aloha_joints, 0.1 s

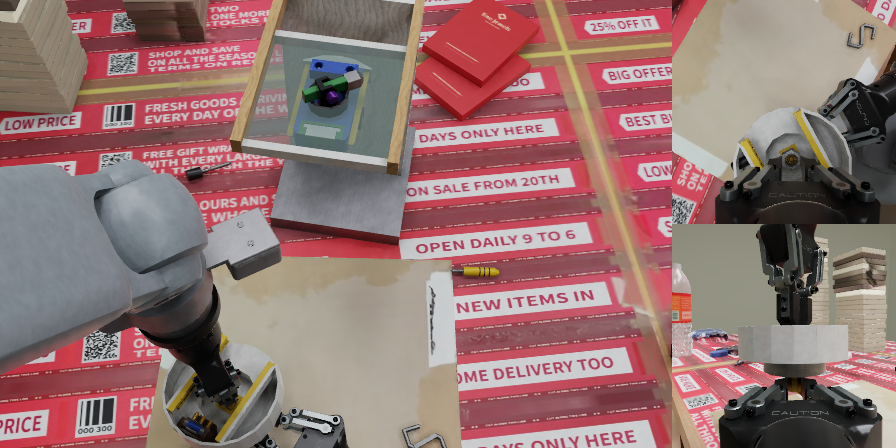R joints -44 45 -38 116 29 10 13, 370 106 64, 60 80 -4, 80 -60 0, 15. L joints -89 -81 131 -112 -112 31 30, 375 111 109, -6 -8 -100, -92 -39 9, 21. Camera 126 24 840, 51 -6 -86, -11 -99 0
[-1.547, -1.411, 2.285, -1.948, -1.958, 0.541, 0.515, 0.21, -0.772, 0.781, -0.668, 2.027, 0.509, 0.169, 0.220, 0.15]

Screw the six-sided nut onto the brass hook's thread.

[-1.536, -1.413, 2.286, -1.951, -1.962, 0.536, 0.503, 0.16, -0.772, 0.781, -0.668, 2.026, 0.509, 0.169, 0.220, 0.00]
